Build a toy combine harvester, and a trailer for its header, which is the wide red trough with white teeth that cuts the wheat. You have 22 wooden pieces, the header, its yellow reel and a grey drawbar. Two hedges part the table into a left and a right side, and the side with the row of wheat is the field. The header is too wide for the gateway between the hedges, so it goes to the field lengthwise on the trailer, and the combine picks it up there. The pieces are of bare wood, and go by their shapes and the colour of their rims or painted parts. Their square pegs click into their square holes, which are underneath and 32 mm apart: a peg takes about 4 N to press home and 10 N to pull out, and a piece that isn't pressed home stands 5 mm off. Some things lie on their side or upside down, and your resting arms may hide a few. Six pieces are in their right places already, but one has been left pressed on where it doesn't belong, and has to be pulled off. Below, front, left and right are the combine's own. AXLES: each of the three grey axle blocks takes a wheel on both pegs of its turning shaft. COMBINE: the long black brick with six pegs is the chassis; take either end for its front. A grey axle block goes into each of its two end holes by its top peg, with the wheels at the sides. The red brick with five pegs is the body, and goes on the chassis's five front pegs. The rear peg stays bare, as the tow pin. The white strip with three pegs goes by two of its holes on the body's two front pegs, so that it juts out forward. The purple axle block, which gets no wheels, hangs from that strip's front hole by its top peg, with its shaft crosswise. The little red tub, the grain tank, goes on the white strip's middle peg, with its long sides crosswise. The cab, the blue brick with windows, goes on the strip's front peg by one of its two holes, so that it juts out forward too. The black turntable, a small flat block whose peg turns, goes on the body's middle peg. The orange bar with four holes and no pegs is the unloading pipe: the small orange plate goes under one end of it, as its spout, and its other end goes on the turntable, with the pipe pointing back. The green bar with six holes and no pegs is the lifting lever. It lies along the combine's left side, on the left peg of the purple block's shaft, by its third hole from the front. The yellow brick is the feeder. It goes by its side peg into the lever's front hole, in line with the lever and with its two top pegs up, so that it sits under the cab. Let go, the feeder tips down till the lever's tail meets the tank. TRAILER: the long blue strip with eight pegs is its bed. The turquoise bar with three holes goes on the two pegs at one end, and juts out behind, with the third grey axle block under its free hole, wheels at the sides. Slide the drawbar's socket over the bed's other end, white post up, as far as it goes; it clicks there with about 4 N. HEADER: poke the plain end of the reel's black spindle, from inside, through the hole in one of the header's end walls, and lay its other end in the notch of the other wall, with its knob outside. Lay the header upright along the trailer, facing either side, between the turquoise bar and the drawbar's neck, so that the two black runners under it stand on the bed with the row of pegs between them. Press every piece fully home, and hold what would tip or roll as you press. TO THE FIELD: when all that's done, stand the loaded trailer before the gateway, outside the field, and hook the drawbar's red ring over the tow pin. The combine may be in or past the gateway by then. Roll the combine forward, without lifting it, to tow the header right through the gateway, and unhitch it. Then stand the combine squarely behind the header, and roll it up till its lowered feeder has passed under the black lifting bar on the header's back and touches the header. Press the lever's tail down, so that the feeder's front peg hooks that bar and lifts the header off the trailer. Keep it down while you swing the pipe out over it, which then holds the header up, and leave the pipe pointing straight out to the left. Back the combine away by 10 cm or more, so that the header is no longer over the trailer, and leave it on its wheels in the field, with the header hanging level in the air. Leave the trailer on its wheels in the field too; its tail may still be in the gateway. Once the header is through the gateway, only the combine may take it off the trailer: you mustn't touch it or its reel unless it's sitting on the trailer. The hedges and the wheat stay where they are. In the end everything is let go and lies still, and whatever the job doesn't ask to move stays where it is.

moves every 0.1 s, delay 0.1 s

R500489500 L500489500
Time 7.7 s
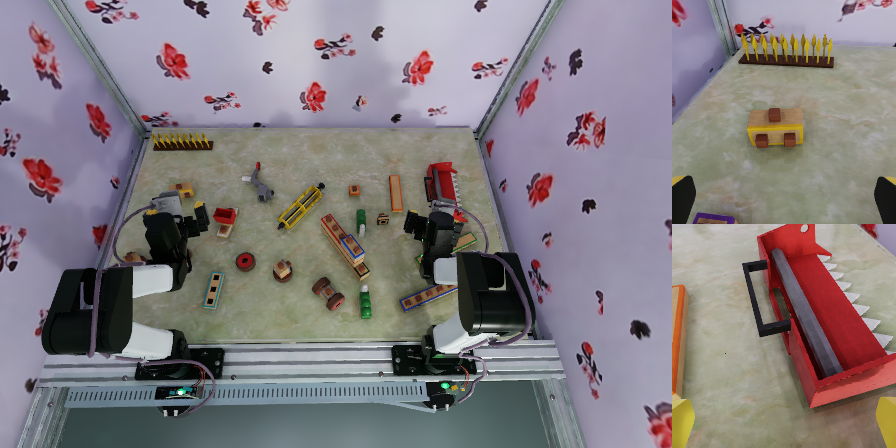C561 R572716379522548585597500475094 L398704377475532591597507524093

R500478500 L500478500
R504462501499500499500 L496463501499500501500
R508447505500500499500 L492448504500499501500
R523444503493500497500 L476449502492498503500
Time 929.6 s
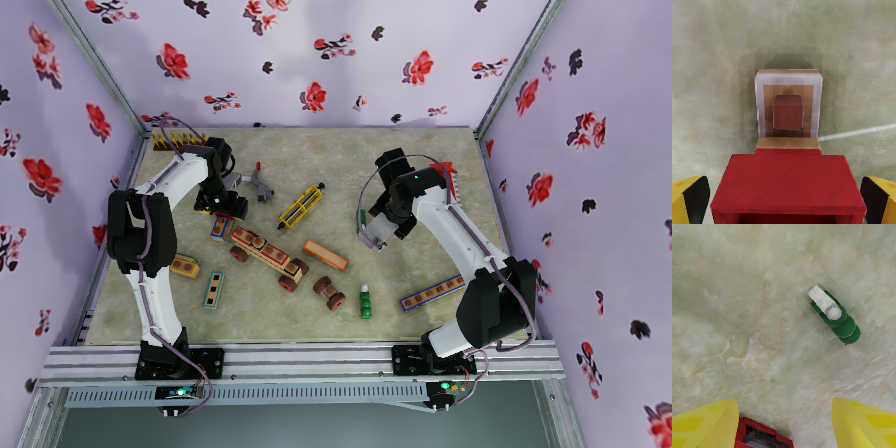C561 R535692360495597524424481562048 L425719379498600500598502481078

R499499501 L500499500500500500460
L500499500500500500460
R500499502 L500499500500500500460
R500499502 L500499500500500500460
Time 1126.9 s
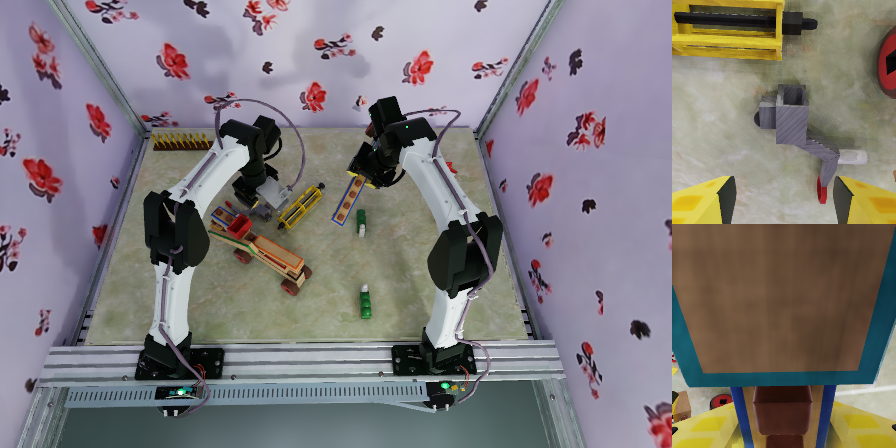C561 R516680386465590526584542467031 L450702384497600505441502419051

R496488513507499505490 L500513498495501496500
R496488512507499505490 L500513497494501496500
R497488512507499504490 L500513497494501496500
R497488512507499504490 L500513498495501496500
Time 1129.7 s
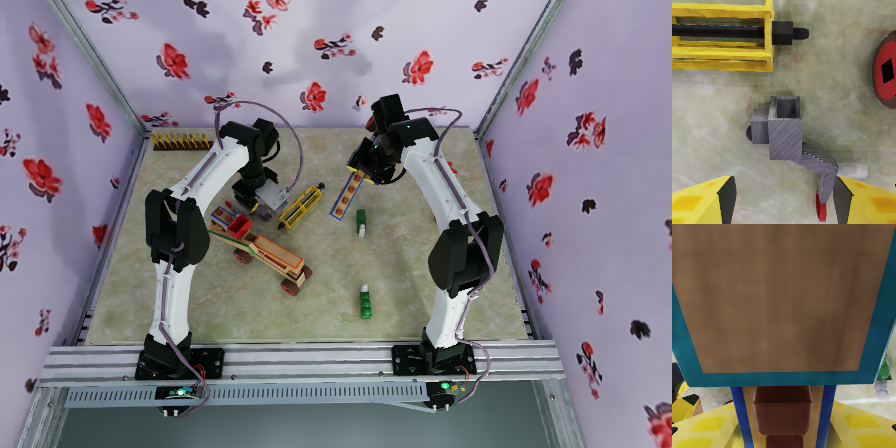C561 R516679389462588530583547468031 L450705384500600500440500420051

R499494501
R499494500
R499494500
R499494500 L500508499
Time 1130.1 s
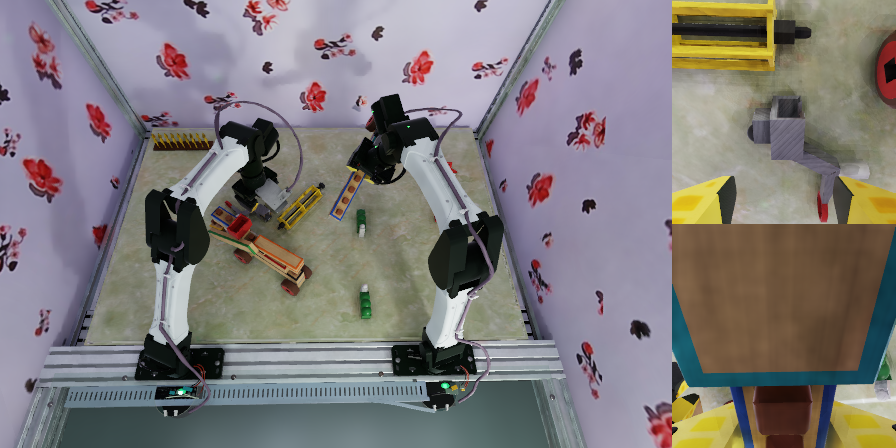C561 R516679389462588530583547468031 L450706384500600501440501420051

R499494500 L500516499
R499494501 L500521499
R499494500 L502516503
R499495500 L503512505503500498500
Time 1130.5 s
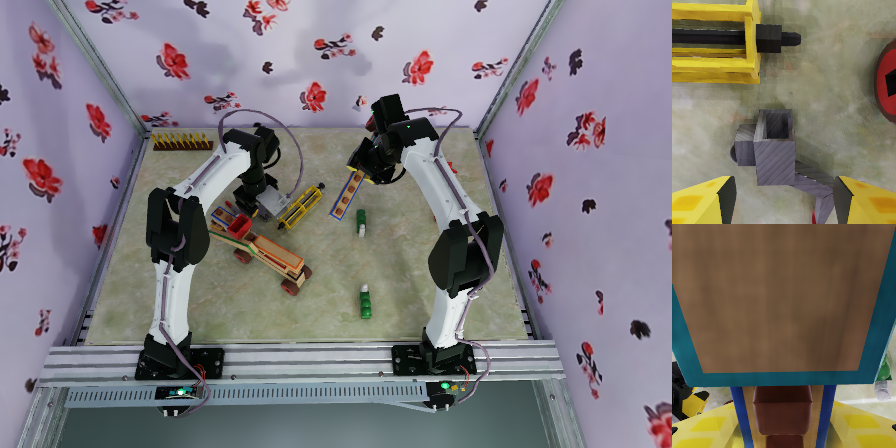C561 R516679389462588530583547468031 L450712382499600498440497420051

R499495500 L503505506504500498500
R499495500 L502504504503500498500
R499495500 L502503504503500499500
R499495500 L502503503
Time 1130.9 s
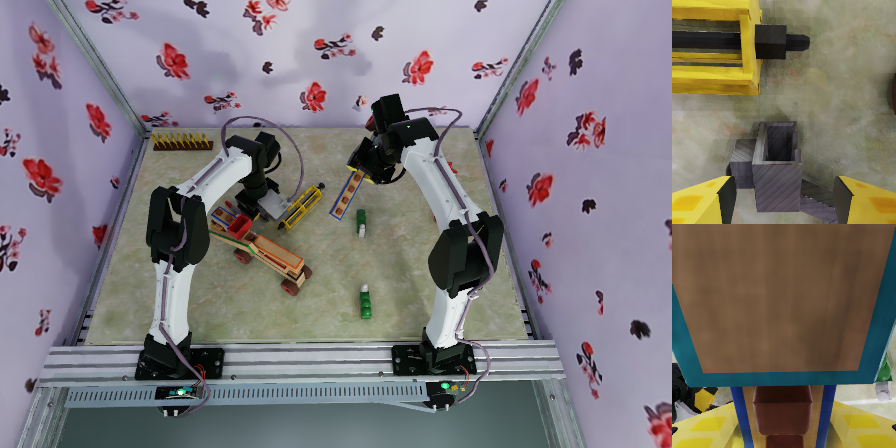C561 R516679389462587530582547468031 L450716383499600499440499420051

R499495500 L502502503
R499495500 L501503503
R499495500 L501503503
R499495500 L501501503
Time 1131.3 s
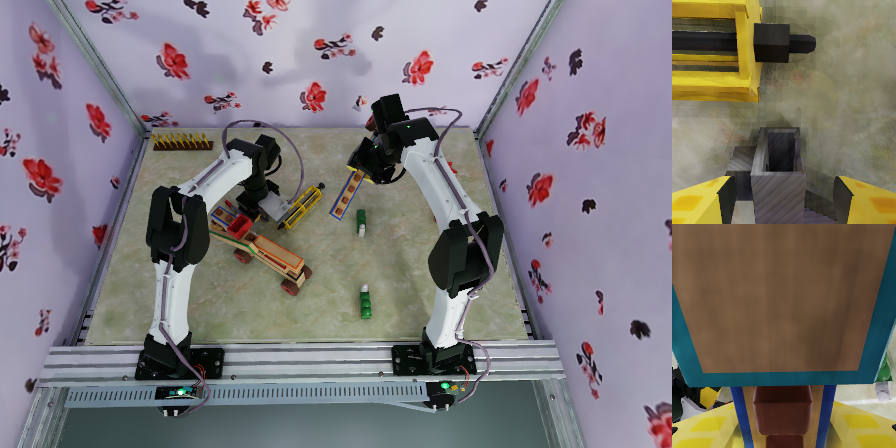C561 R515679389462587530582547468031 L450719383500600500440500420051

R499495500
R499495500
R499495500 L499498500
R499495500 L499498499
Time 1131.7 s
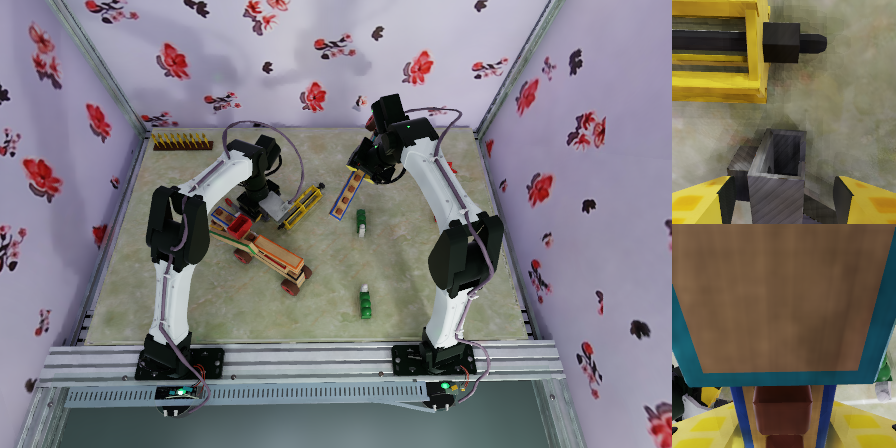C561 R515679389462587530583547469031 L450719384501600501440501420051

R499495500 L499498499
R499495500 L499498499
R500495500 L499498499
R500496500 L499497499
R500496499 L499498499
R500496500 L499498499
R500496500 L499497499
R500496500 L499498499
R500496500 L499498499500500500460
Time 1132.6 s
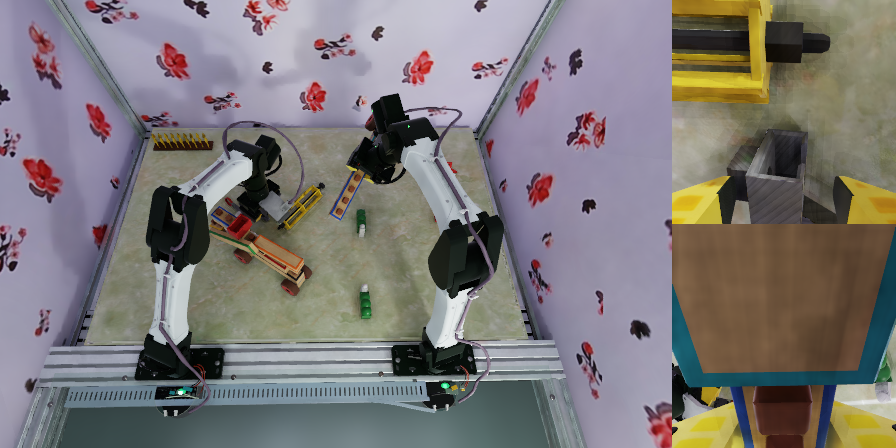C561 R515679389462587530583547469031 L450719384501600501440501420051

R500496500 L499497499500500500460
R500496500 L498498496499500501470
R500496500 L497500495498500501475
R500496500 L498499496498500501475
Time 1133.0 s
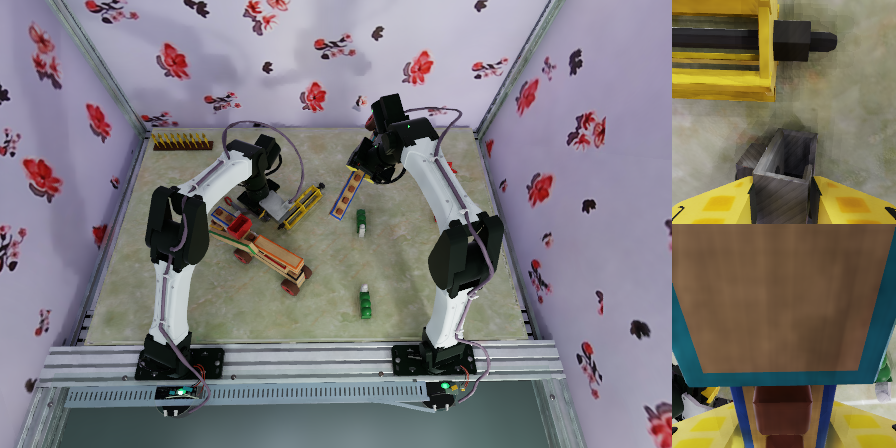C561 R515679389462587530583547469031 L451719384502600502440503420026

R500497499 L498499496498500501475
R500497499 L498499496
R500498499 L498499496
L498499496
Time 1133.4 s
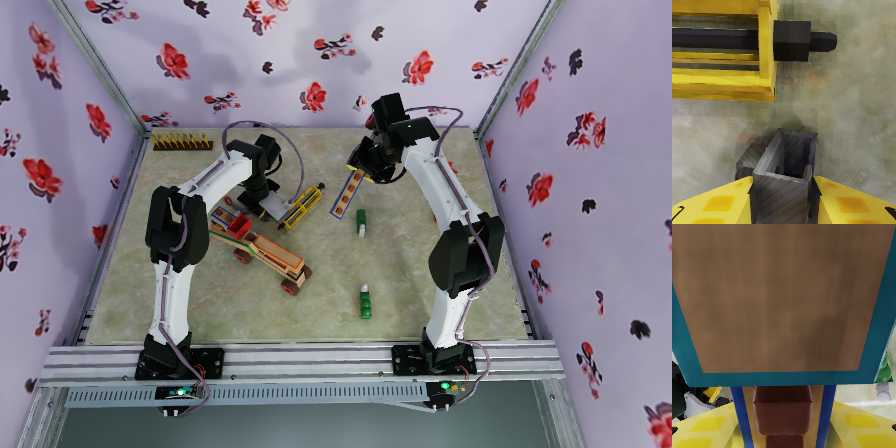C561 R515678389461587531583547470031 L451719384502600502440503420026

L498499496
L498499496
L498499496
L498499497
L498499497
L498499497
L499499498
L499499499
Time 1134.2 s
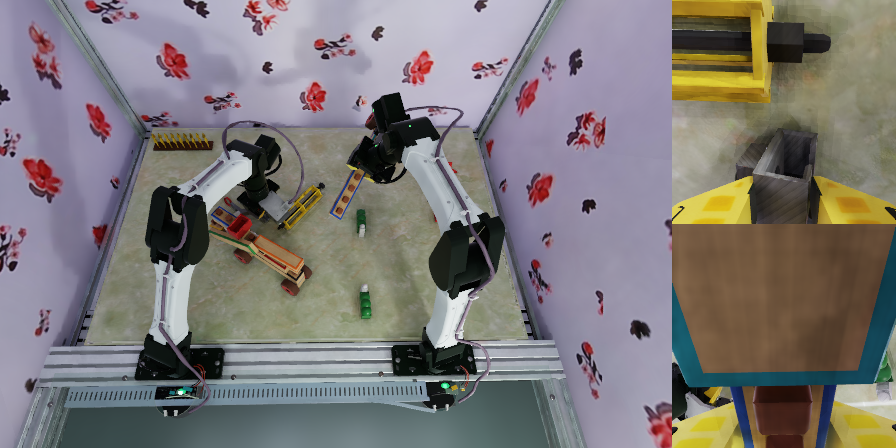C561 R515678389461587531583548470031 L451719384501600501440502420026

hold
hold
hold
L500499502
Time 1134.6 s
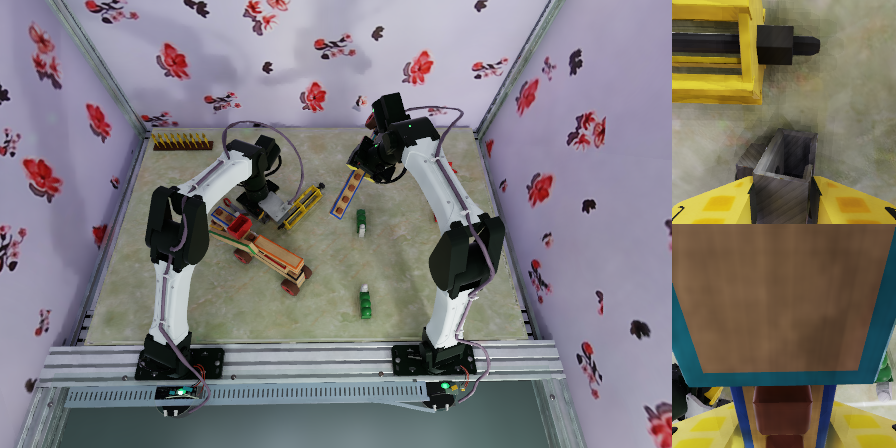C561 R515678389461587531583548470031 L450719383501600500440500420026

L500499503
L501499504
L501499504
L501499504502500500517
L501499504502500500517
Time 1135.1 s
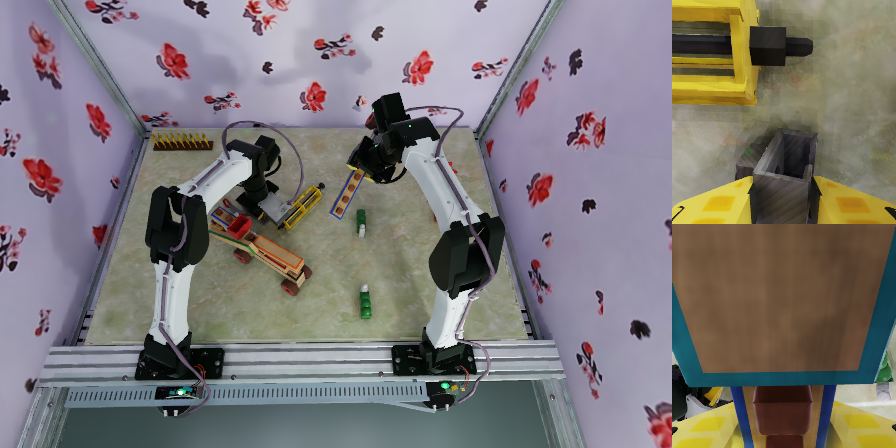C561 R515678389461587531583548470031 L450719382500600499440499420027

L501499504502500500515
L502499506503500499500
L502499506503500499500
L502499506503500499500
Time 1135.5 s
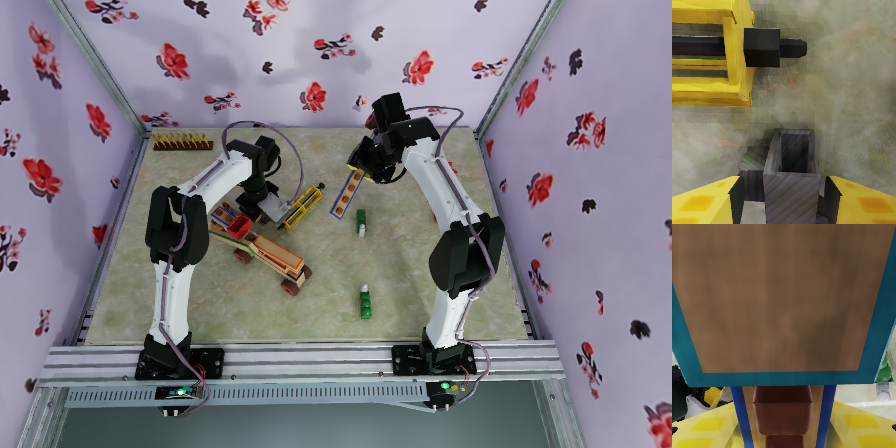C561 R515678389461587531583548470031 L450719382500600498440499420042

L502495505
L502492504502500499500
L502488503
L501485502501500499500
L502487503
L502489504
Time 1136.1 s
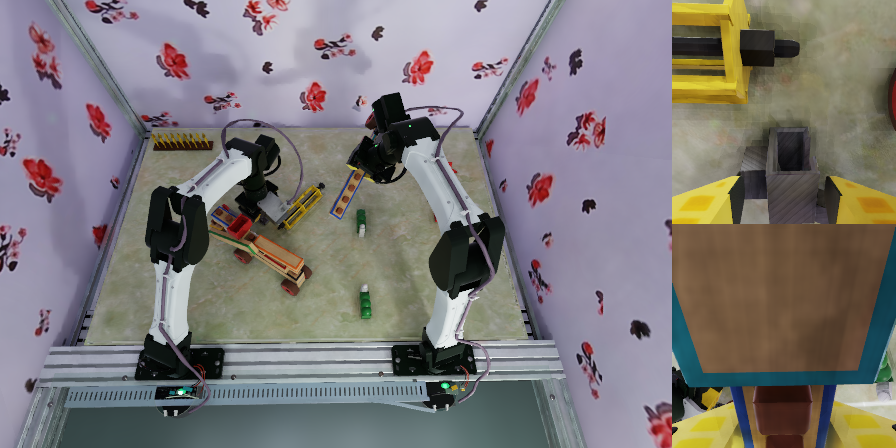C561 R515678389461587531583548470031 L449717381500600497440497420042

L502493504
L503494504
L503494505503500499500
L503494506503500498500
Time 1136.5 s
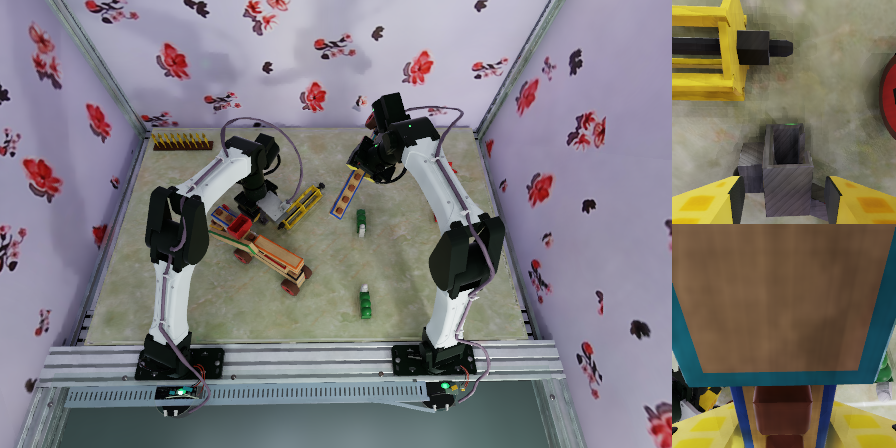C561 R515678389461587531583548470031 L449717381499600496440496420042

L503494506503500498500
L504494506503500498500
L504494507504500498500
L504495506504500498500
L504495507504500498500
L504495506503500498500
L504495506504500498500
L503496506504500498500
L502498505504500498500
L501500503504499498500
L501502502505499498500
L501502502505498498500
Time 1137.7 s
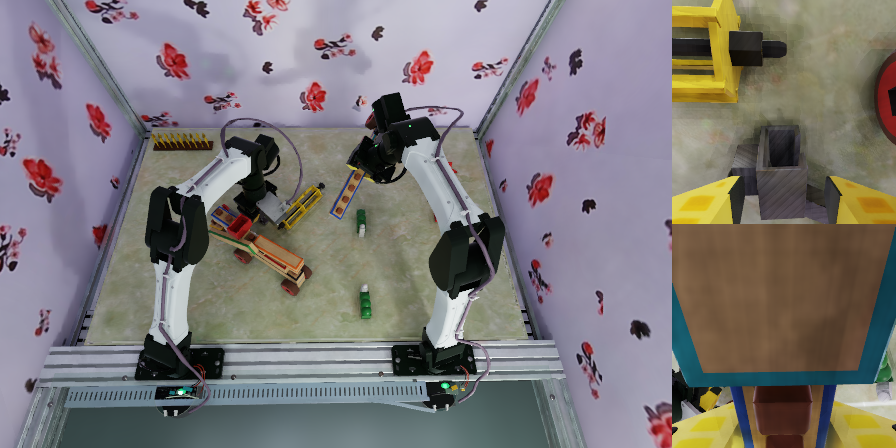C561 R515678389461587531583548470031 L448718379498600494440494420042

L502498506507498497500
L502498506507498498500
L502497506506499498500
L502497506505499498500
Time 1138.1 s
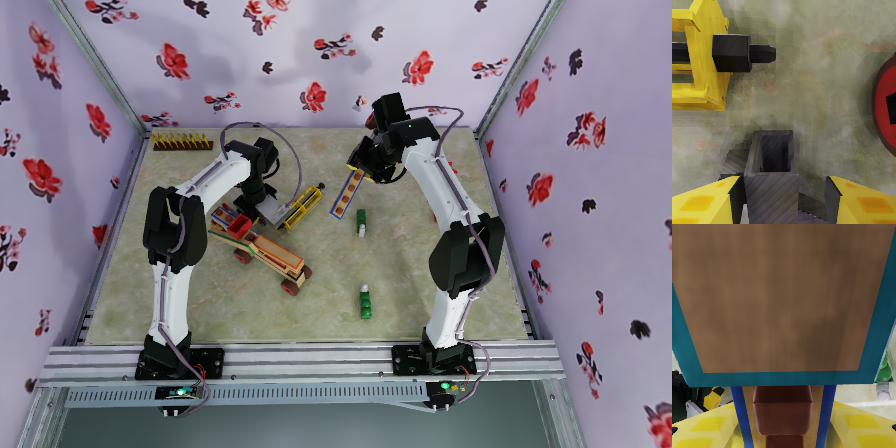C561 R515678389461587531583548470031 L448718379499600495440496420042

L502497506505499498500
L502497506505498498500
L502497506505498498500
L502497506505498498500
L502497506505499498500
L502497506505499498500
L501497505505499499500
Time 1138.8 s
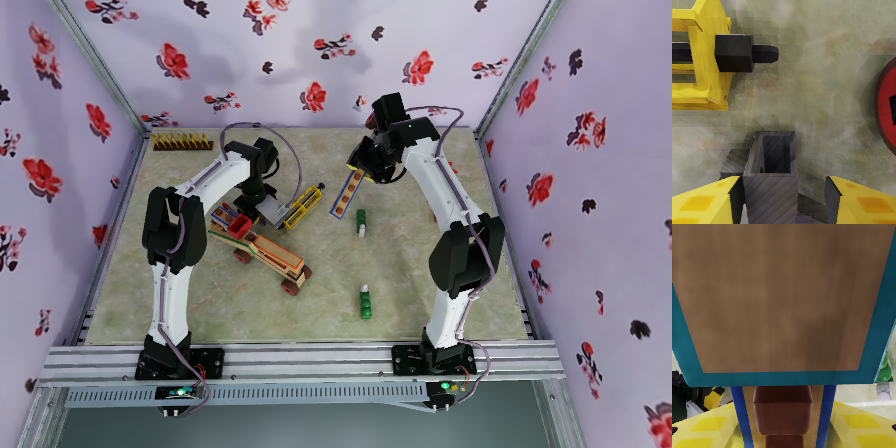C561 R515678389461587531583548470031 L449719379500600497440497420042

L501497504504499499500
L500496504504499499500
L500496503503499500500
L500496503503499500500
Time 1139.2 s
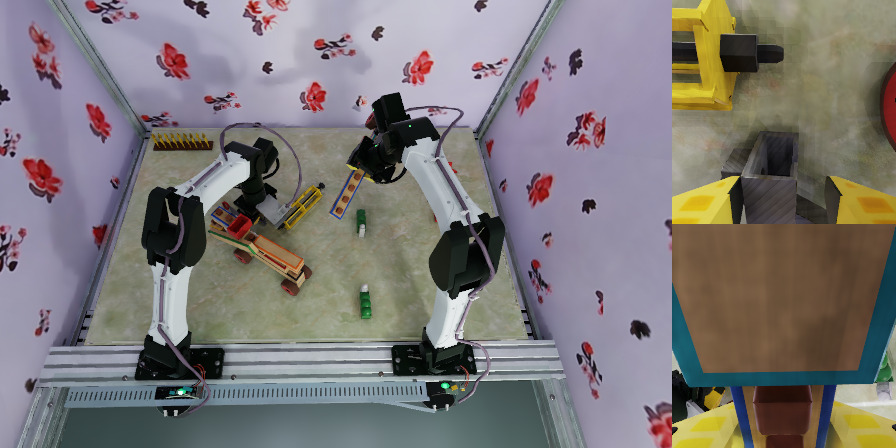C561 R515678389461587531583548470031 L449719380500600497440498420042

L500496503503499500500
L500496503503499500500
L500496503503499500500
L500496503503499500500
L500496503503499500500
L500496503
L501496503
L501496503502499499460
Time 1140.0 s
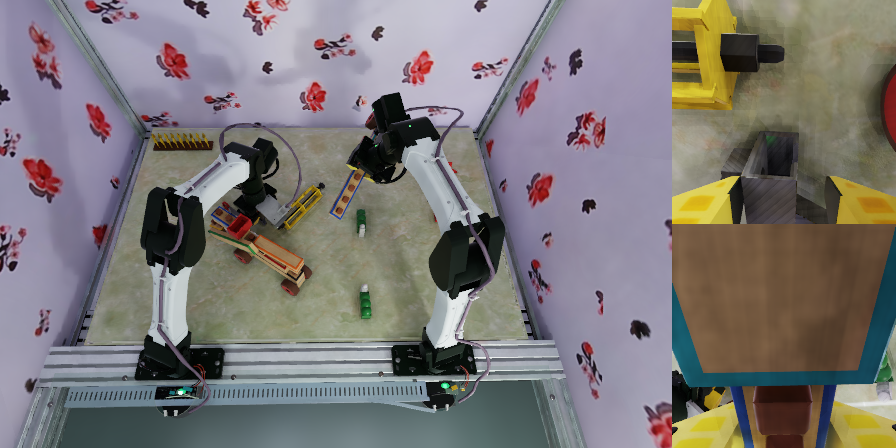C561 R515678389461587531583548470031 L449719380500600498440499420042

L501497503502499499460
L501498501501499500478
L501497502501500500478
L501497502501500499478
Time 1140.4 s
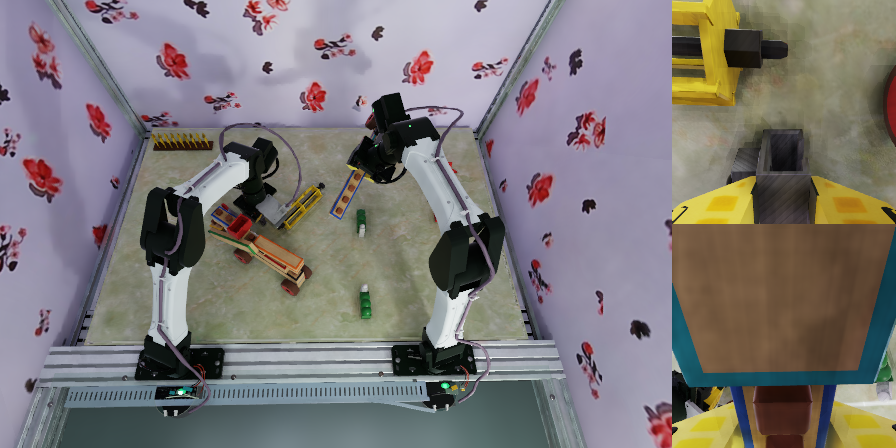C561 R515678389461587531583548470031 L449719380500600499441499419024

L501497502
L501497502
L501497502
L501497502
L501497502
L501497502
L501498501
L501498501
L501498501
L501498501
L501498501
L501498501
L501498501
L501498501
L501498500
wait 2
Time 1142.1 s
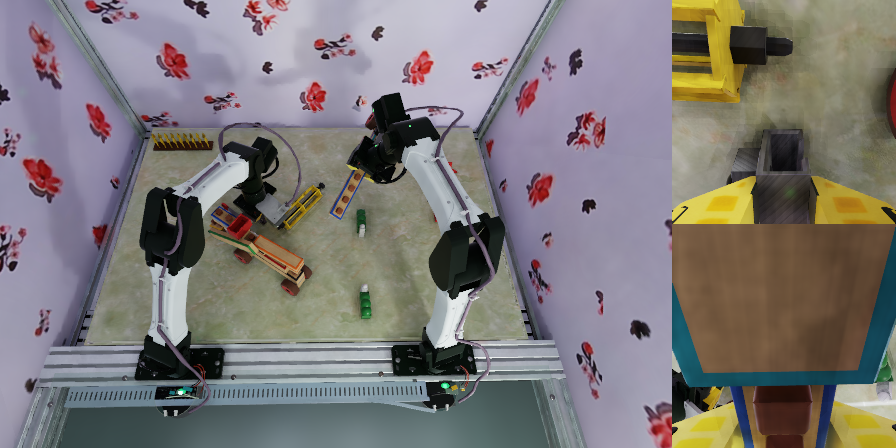C561 R515678389461587531583548470031 L449718381500600500441500419024

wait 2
L500492499
L500485499
L503471500501500499490
L506459501501501498490
L518446498502502494490
L527439490502503491490
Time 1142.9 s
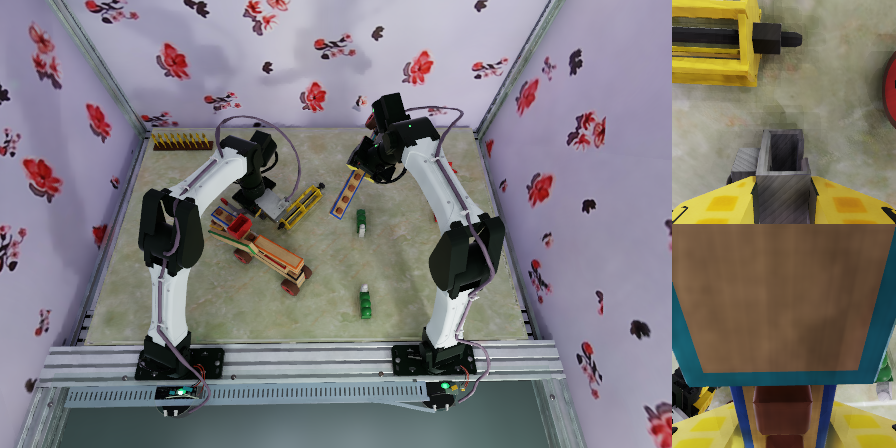C561 R515678389461587531583548470031 L450711382502600503441504419024

L537441478500504487490
L545445469498505485490
L551451462496505482490
L552454460494504481490
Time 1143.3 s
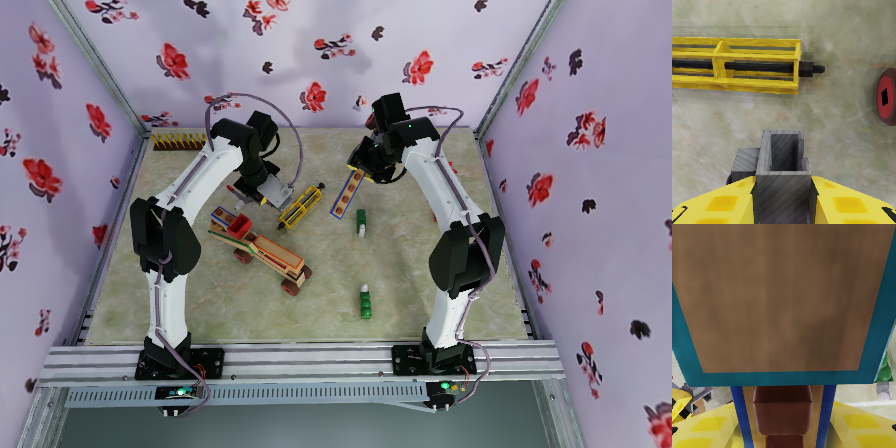C561 R515678389461587531583548470031 L458693380514599508439515422024

L551456458492503480490
L551455457492502479490
L550455452489501478490
L549454449488500477490
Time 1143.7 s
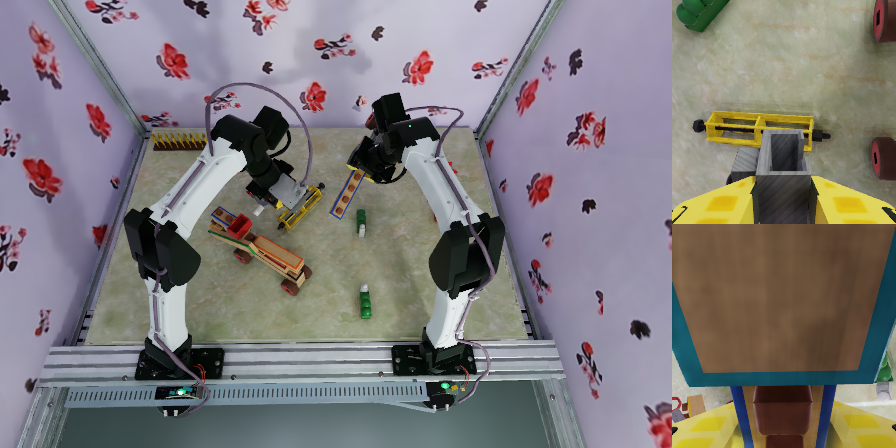C561 R515678389461587531583548470031 L472681369532595503440523424024

L547454448485498477490
L545455447483497477490
L541460448479496479490
L537463450476495480490
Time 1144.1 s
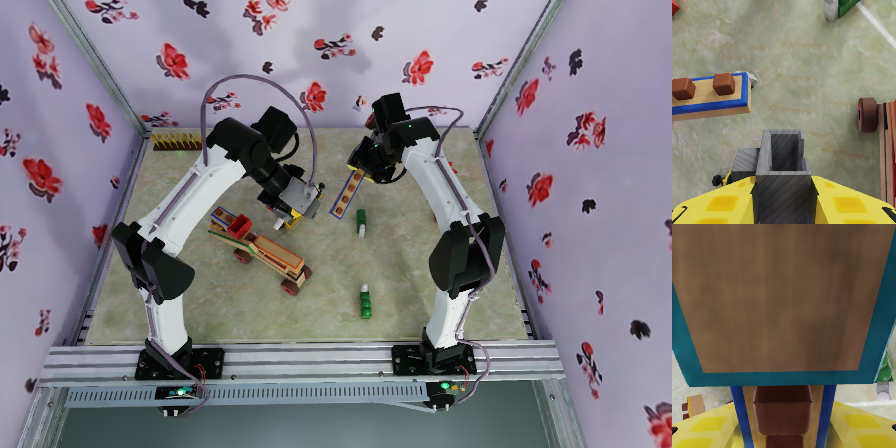C561 R515678389461587531583548470031 L485669355551586495446527420024

L532469454474493483490
L528474457472492486490
L524479462471491488490
L523481467472491489490
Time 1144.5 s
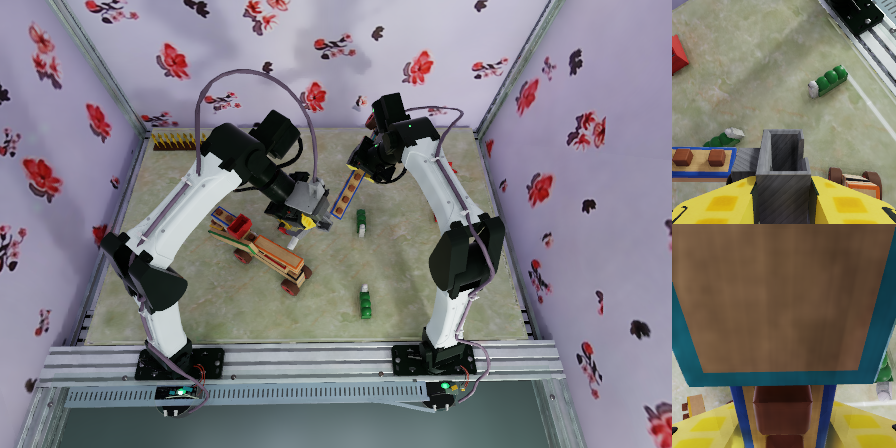C561 R515678389461587531583548470031 L492659341564574480457514411024

L521484474472490491490
L520485478473490492490
L519488483473490493490
L517491486473489495490
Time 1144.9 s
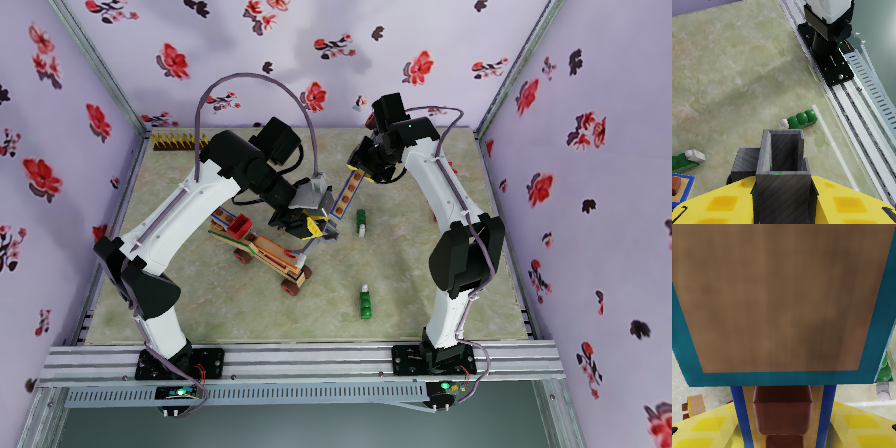C561 R515678389461587531583548470031 L495657335571565471469492405024

L516494490474489496490
L514496493474489497490
L512498497475488498490
L511499501476488498490
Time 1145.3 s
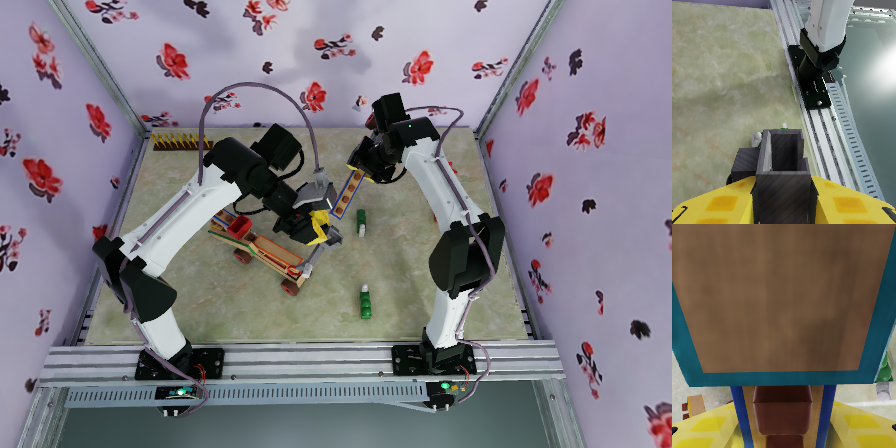C561 R515678389461587531583548470031 L497659333574558466482468407024

L510501504476488499490
L508503508477487500490
L506506512477486501490
L505509514477486501490
